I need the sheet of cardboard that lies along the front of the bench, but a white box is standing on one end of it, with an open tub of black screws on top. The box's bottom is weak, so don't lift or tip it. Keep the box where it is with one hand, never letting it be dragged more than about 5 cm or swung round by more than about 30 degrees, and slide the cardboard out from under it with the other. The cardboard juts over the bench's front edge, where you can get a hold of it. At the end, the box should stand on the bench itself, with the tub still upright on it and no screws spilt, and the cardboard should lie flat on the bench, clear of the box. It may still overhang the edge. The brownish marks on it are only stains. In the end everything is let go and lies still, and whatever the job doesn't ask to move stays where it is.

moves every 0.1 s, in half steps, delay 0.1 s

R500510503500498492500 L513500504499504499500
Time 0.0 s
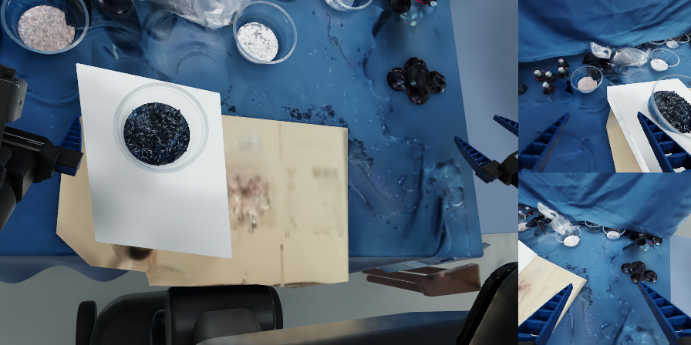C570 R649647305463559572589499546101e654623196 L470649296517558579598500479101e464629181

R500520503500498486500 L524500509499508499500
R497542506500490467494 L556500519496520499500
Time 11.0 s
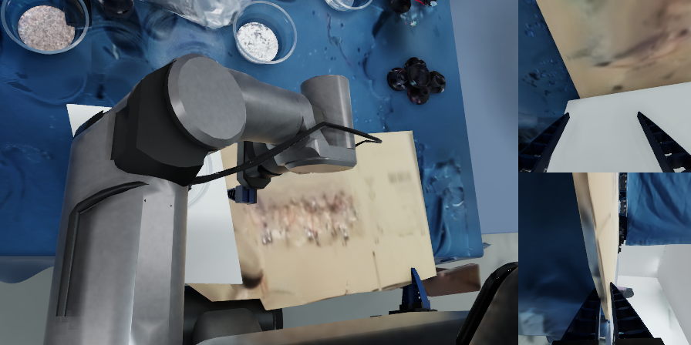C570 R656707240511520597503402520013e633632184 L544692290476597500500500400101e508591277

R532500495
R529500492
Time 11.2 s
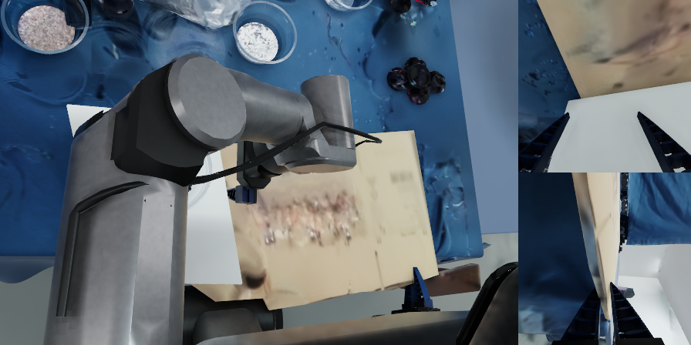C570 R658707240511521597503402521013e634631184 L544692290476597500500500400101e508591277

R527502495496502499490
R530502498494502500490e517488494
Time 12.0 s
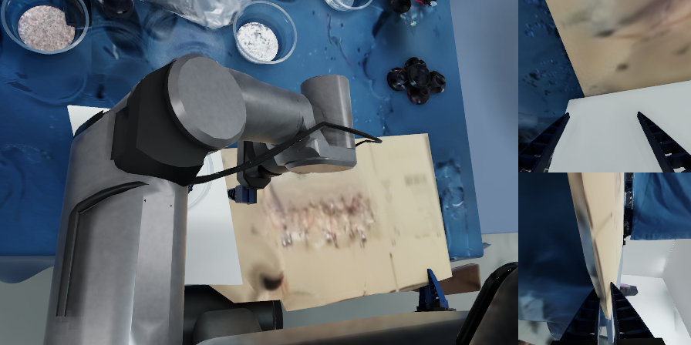C570 R667707239512526596503403526014e638629185 L544692290476597500500500400101e508591277

R525502494
R525502494496502499490
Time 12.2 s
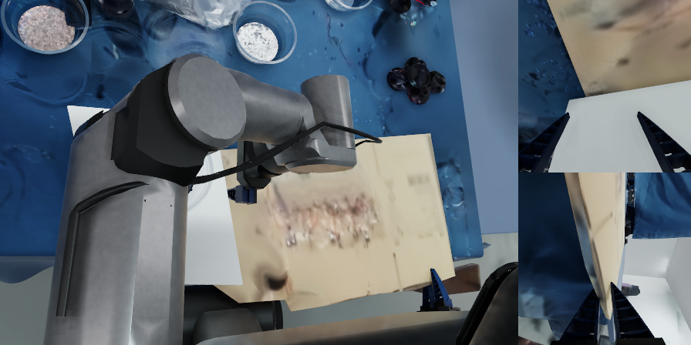C570 R669707238512528595504404528015e640628185 L544692290476597500500500400101e508591277

R528502496494504500490
R525502496
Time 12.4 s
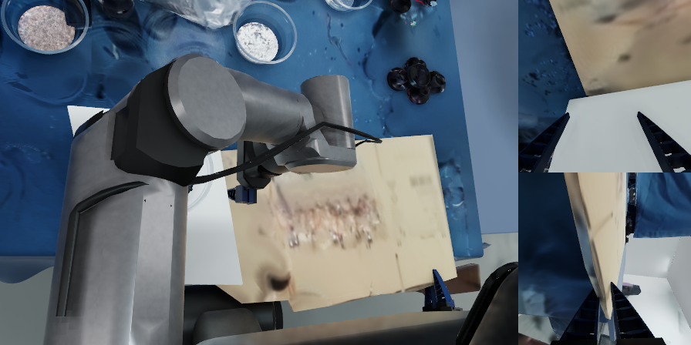C570 R671708238512529595504404529015e641628185 L544692290476597500500500400101e508591277

R525500494497504500490
R531502493496506499490
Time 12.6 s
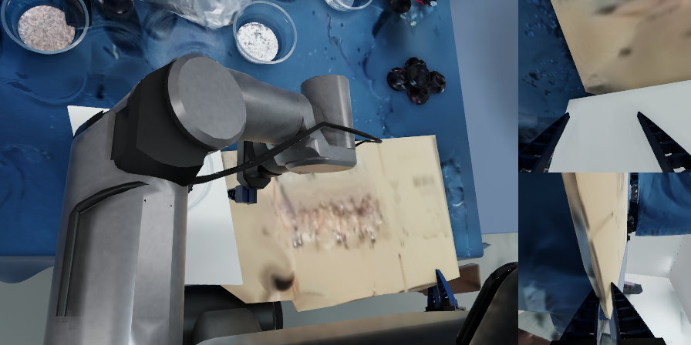C570 R673708238513531594505405530015e642627185 L544692290476597500500500400101e508591277

R532502498496506499490
R531500496497506500490
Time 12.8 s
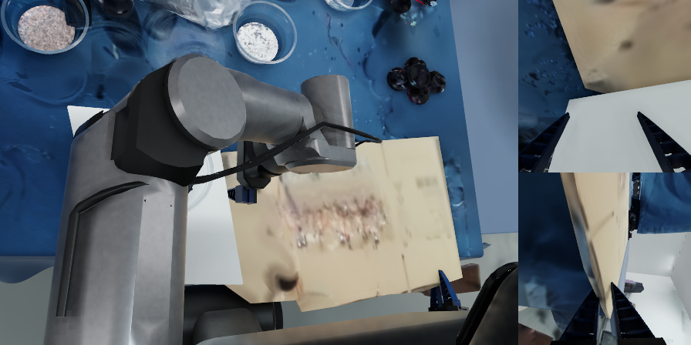C570 R676708238514532594505405532015e642627185 L544692290476597500500500400101e508591277

R530502495497506500490
R527502498497506500490
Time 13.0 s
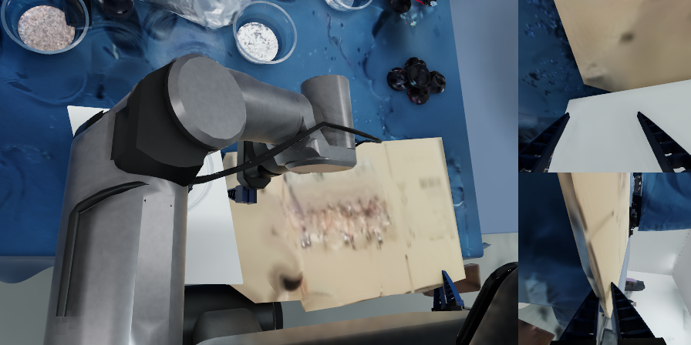C570 R678709237516533593506406532016e643627185 L544692290476597500500500400101e508591277

R525500499497506500490
R521500498
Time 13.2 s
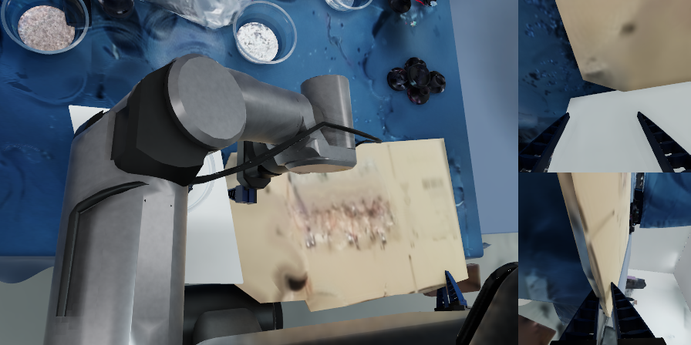C570 R681709237517534592506406533015e643627186 L544692290476597500500500400101e508591277

R514502497497504500490
R507504498e503496497
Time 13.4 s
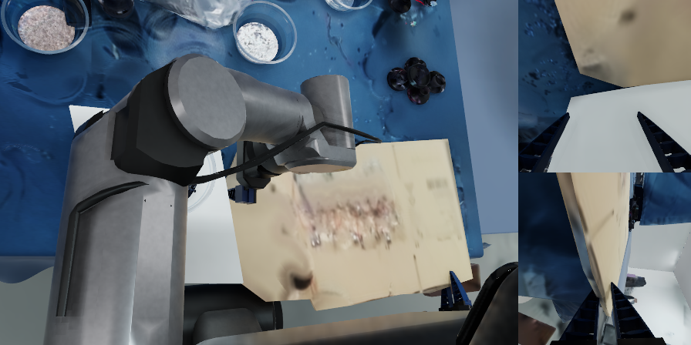C570 R683708237518534592507406533015e643627186 L544692290476597500500500400101e508591277

R506502497
R510502495499502501490
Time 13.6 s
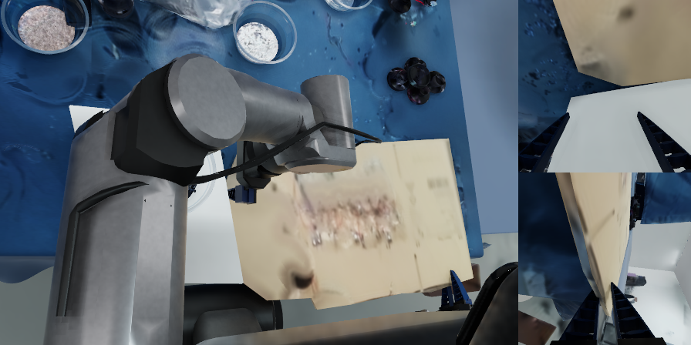C570 R684708237519535592507406534015e644626185 L544692290476597500500500400101e508591277

R510504498
R510504498499504501490
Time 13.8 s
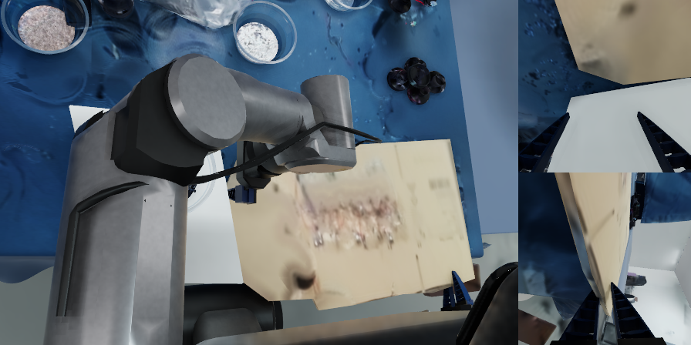C570 R685708237520535592507406534015e644626186 L544692290476597500500500400101e508591277

R507504498e504494496
R508504497496502502490
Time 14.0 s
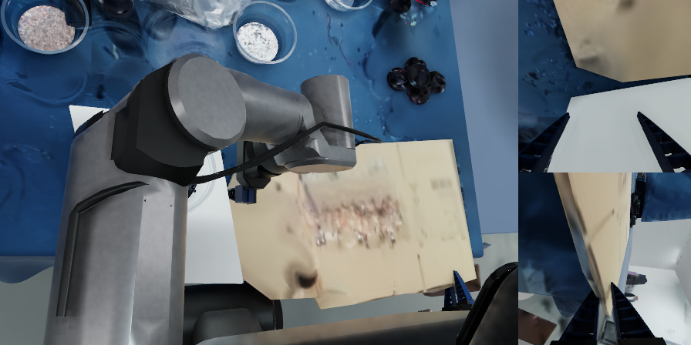C570 R686708237521535591508406534015e644626186 L544692290476597500500500400101e508591277

R511504497e505492494
R510502495
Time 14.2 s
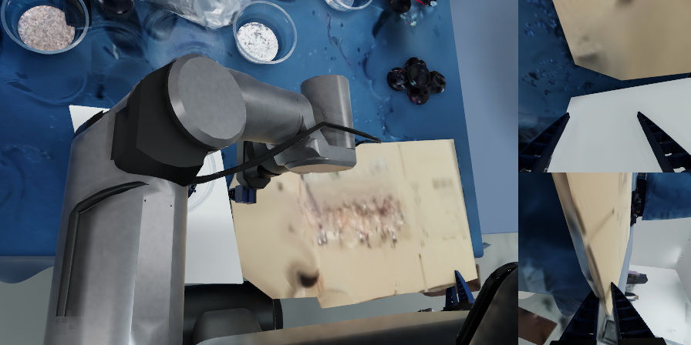C570 R686708237521535591508407535016e645626186 L544692290476597500500500400101e508591277

R510504493499504501490
R508504497
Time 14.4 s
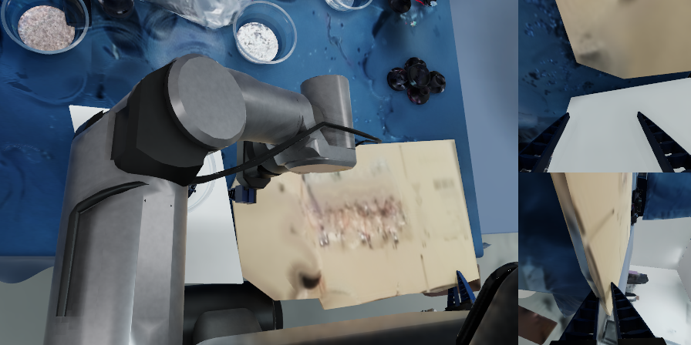C570 R688708237521536591508407535016e645626186 L544692290476597500500500400101e508591277

R508504497497504500490
R511504497
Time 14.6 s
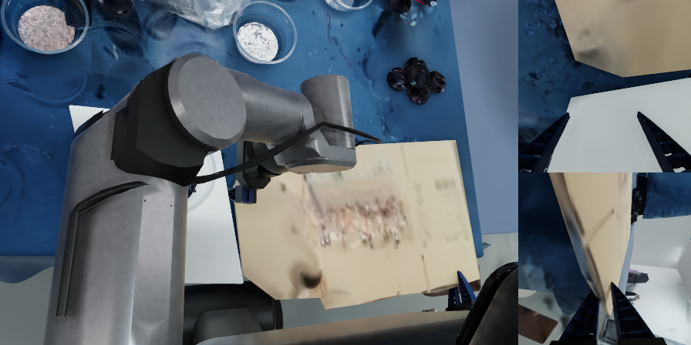C570 R688708237522536591508407535016e645626186 L544692290476597500500500400101e508591277

R507502496
R503504497
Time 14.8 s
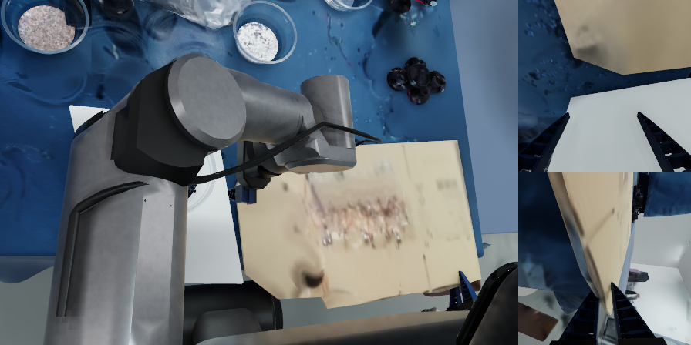C570 R689708237523537590509407536016e645625186 L544692290476597500500500400101e508591277

R499504499
R496504499
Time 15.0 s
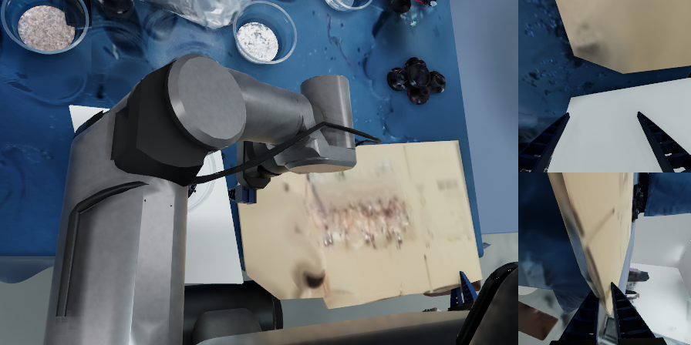C570 R690708237523537590508407536016e645625186 L544692290476597500500500400101e508591277

R496504499
R497502497
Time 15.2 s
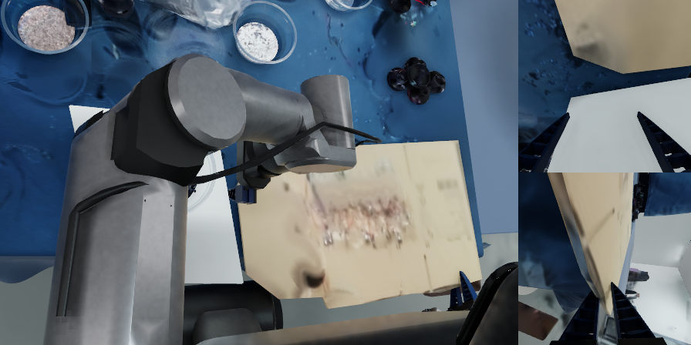C570 R690708237523537590508407536016e645625186 L544692290476597500500500400101e508591277

hold
hold
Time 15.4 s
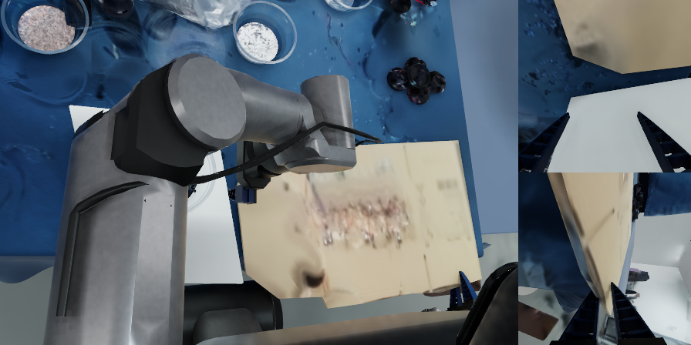C570 R690709237523537590509407536016e645625186 L544692290476597500500500400101e508591277

hold
hold
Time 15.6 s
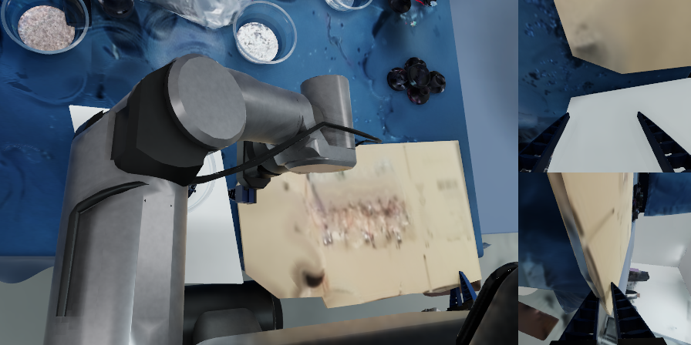C570 R690709237523537590509407536016e645625186 L544692290476597500500500400101e508591277

R500502500499500501525 L508500500500500497500
R500502500499500501525 L517500499500500494500
R495494490501500499529 L520488499498500493500
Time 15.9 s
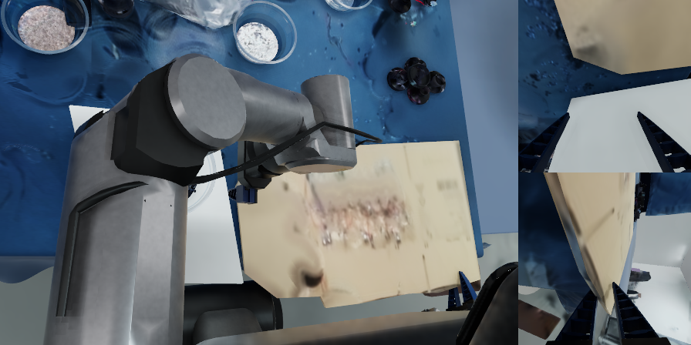C570 R690709236523538590509408537029e646625185 L545692290478597500500500400101e508591277

R490492482503500500513 L517478499498500493500
R483492462501500501506 L523462502501500490500e495460509
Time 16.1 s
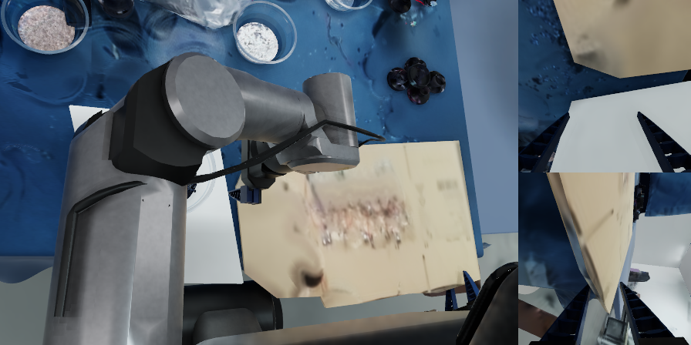C570 R689708235523537590509407536046e645625185 L547691289480598500500500400101e508590277

R480490451 L528452502501500487500e492450509
R477492446e489486468 L527448506502500489500
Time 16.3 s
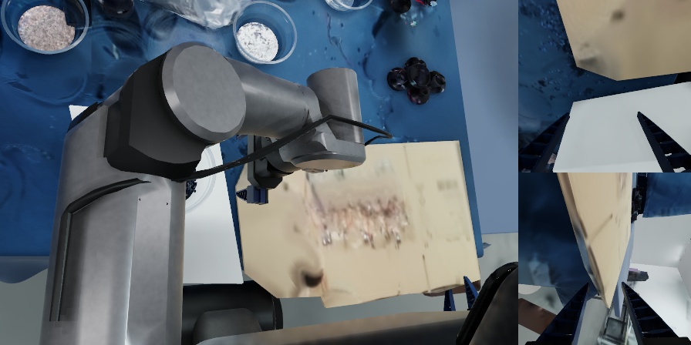C570 R687707231522537590509407536049e644625183 L550687289484599499500499400101e507587278

R476490447 L530448503502498486500
R486492462e492488476 L526460502500500489500
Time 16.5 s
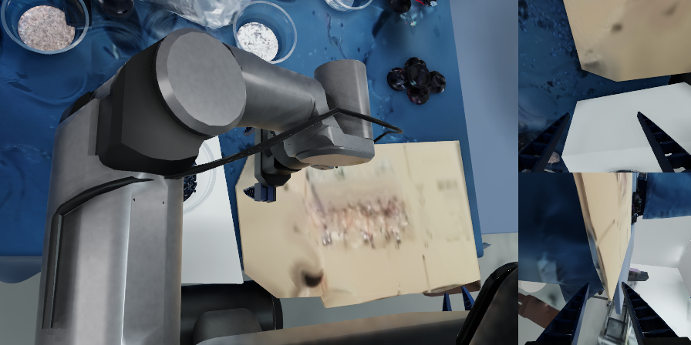C570 R684706226522537590509407536050e643624181 L552681289489599500501500400101e506583278

R494494475 L514474502500500494500
R498496490e501492490 L506488503
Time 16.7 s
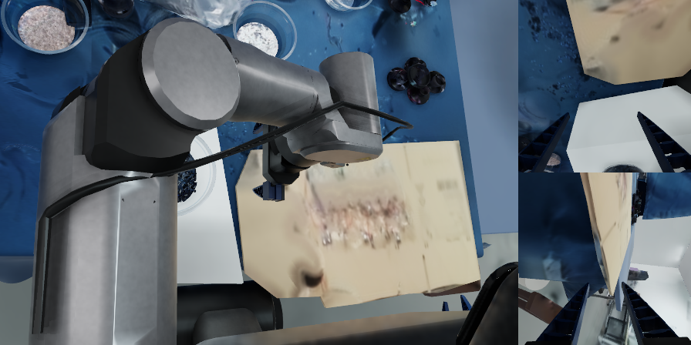C570 R683706222522537590509407536050e641624179 L555678290493600500500500400101e504581279

R501498496e503492491 L501496501e503488500
Re504492493
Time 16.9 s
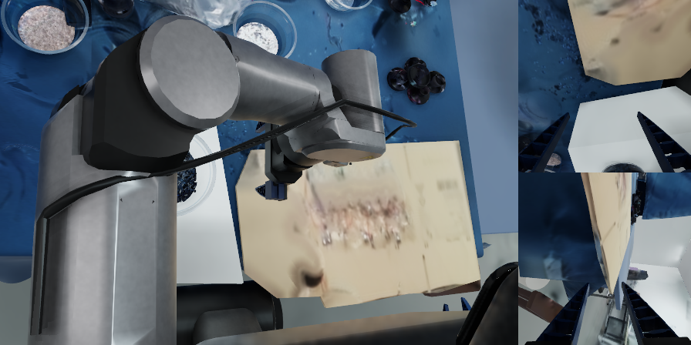C570 R683705221522537590509407536050e641624179 L555677290493600500501500400101e504580279

Re504492493
Re504492493
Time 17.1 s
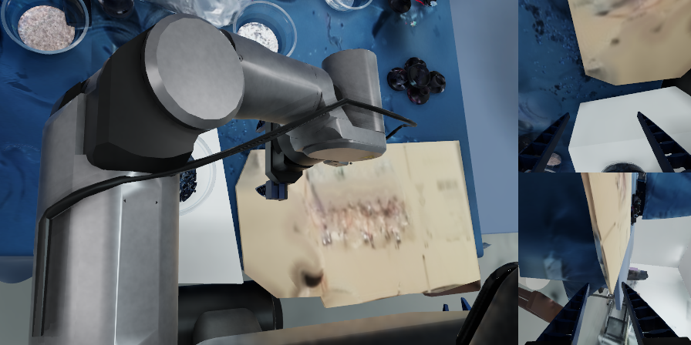C570 R683705221522537590509407536050e641624179 L555677290493600500501500400101e505579279

Re504492493
Re504492493
Re504492493 L498496484498502496460
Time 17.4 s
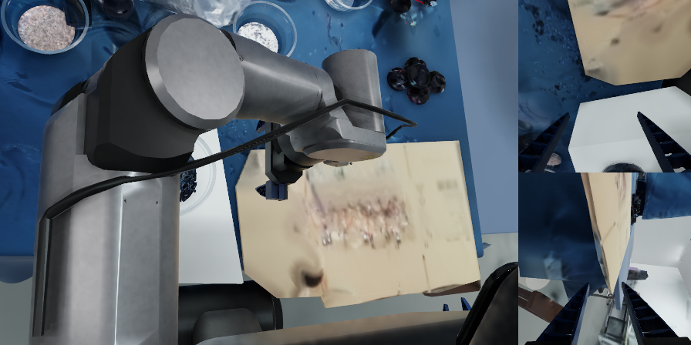C570 R683705221522537590509407536050e641624179 L555677290493600500501500400101e504579279

Re504492493 L496492469496504493460
Re504492493 L495484432487510485460
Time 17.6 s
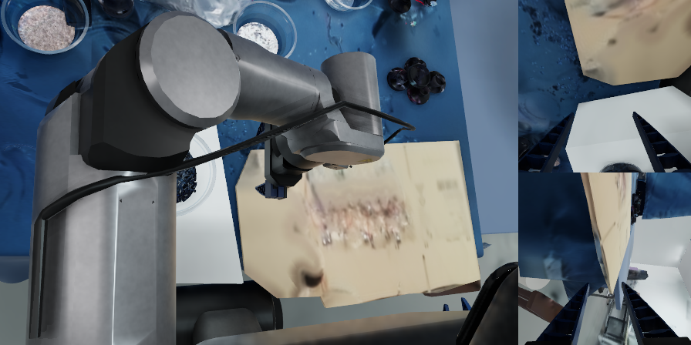C570 R683705221522537590509407536050e641624179 L555676288495600499500499400078e503579279

Re504492493 L495476400479514478460
Re504492493 L491474387477514475460
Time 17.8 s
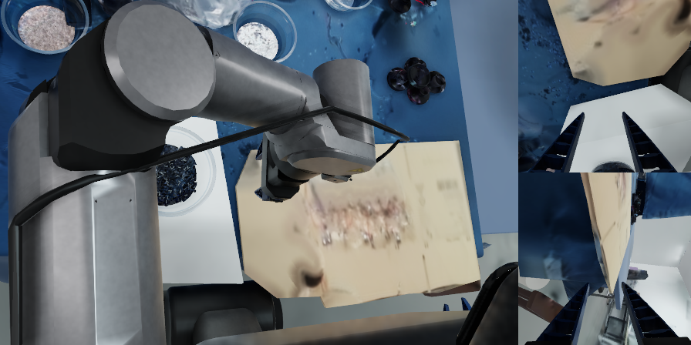C570 R683705221523537590509407536050e641624179 L555675279501600494495494400048e497578279

Re504492493 L489474386478514474460
Re504492493 L479480387479514475475
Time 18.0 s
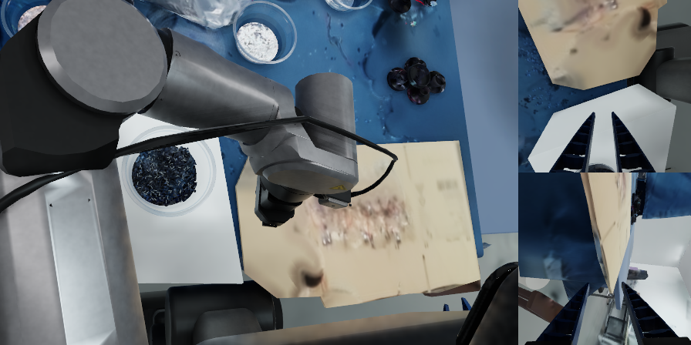C570 R683705221523537590509407536050e641624179 L554672268509598485489486402016e489578278

Re504492493 L470482389479514478493e413530476
Re504492493 L451490397482510481500e406536466
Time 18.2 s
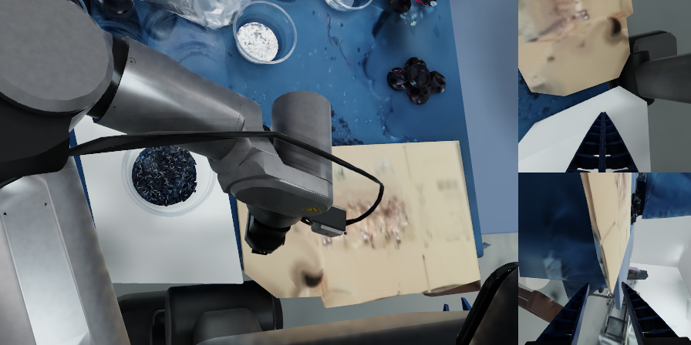C570 R683705221523537590509407536050e641624179 L551670256517596477482480404000e481579276

Re504492493 L440498403484508482500
Re504492493 L426510412488508486500
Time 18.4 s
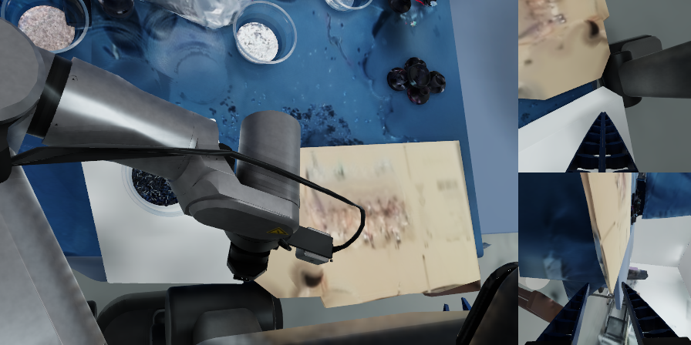C570 R683705221523537590509407536050e641624179 L546669246522593471477476406000e471582272

Re504492493 L418520418491506492500
Re504492493 L413530426494502497500
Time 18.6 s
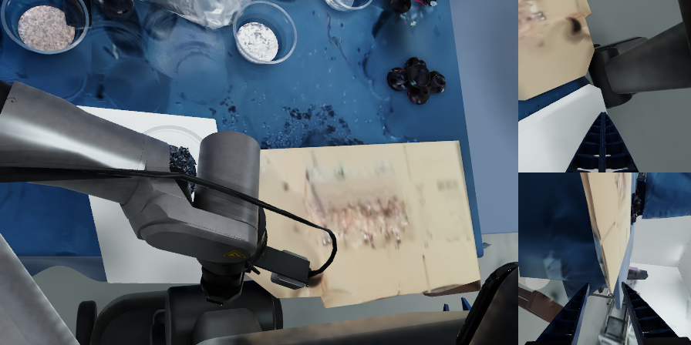C570 R683705221523537590509407536050e641624179 L538670237526591467473474407000e461583267

Re504492493 L409536434e415516421
Re504492493 L423546447e430522426
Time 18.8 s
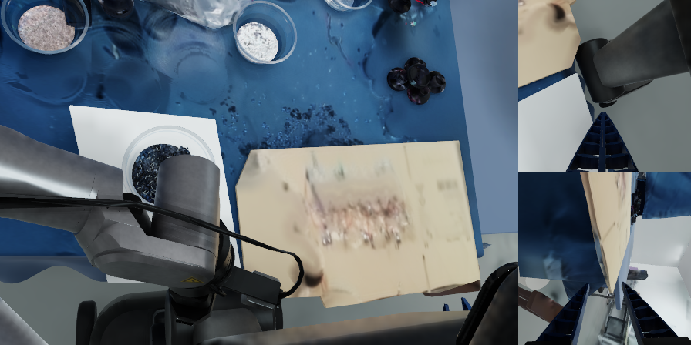C570 R683705221523537590509407536050e641624179 L529674231526591467472474408000e453584260

Re504492493 L439554457
Re504492493 L464544474
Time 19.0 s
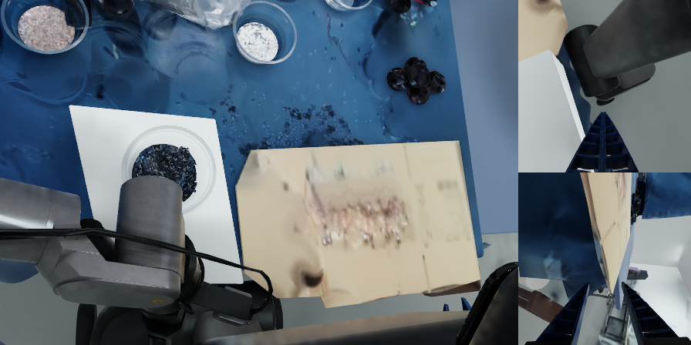C570 R683705221523537590509407536050e641624179 L522679226526591466471474408000e447586254

Re504492493 L478530485
Re504492493 L491514495
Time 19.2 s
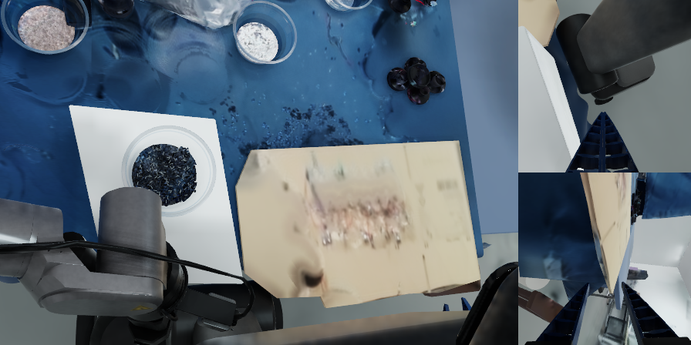C570 R683705221523537590509407536050e641624179 L518683224526590466472473408000e445588251

Re504492493 L496504496e493506488
Re504492493 Le495506490
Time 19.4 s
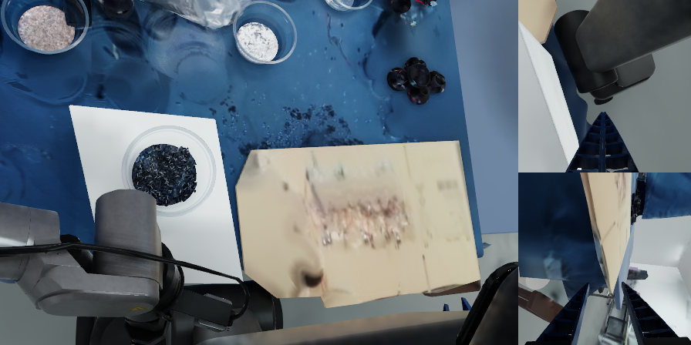C570 R683705221523537590509407536050e641624179 L518684223526590465472473408000e444589250

Re504492493
Re504492493
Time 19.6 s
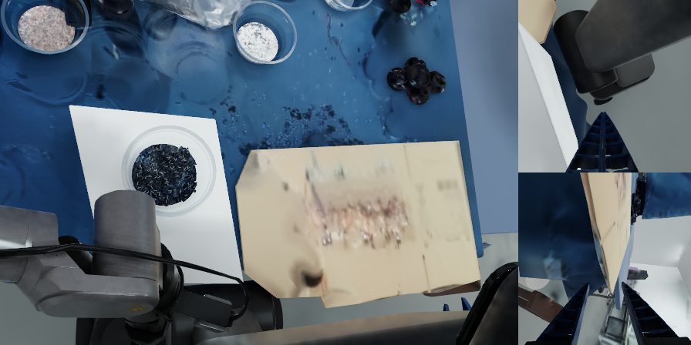C570 R683705221523537590509407536050e641624179 L518684223526590465472473408000e444589249

Re504492493
Re504492493 L505502515
Re504492493 L511502527
